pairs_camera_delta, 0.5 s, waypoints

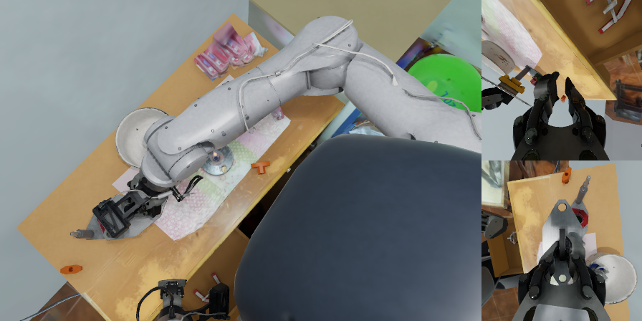R -233 111 836, -48 55 68, -64 -75 15, 11. L -159 291 872, -18 -25 95, -2 97 25, 10. Camera 1087, 0 -20 -98

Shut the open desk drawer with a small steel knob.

R: position x=-62 y=+40 z=-13 rotation rx=-0.2 ry=+0.3 rz=+3.5 grip=-11 | L: position x=+56 y=+59 z=+11 rotation rx=+9.8 ry=+0.9 rz=-15.8 grip=-10
